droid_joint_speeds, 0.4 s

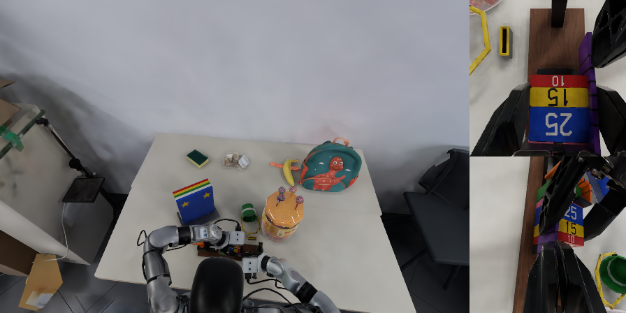R joints -17 -73 29 -34 10 5 27, 230 -71 69, 37 73 -58, 83 2 56, 0. L joints -95 43 -90 -4 -66 32 -24, 260 -43 50, -1 -60 -80, -100 2 -1, 49. Camera -78 -38 1030, 64 3 -77, 8 -100 3

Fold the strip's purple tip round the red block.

[0.42, -0.22, -0.13, -0.27, -0.10, 0.01, -0.34, 1.00, 0.00, 0.00, 0.00, 0.00, -0.01, 0.00, 0.01, 0.53]
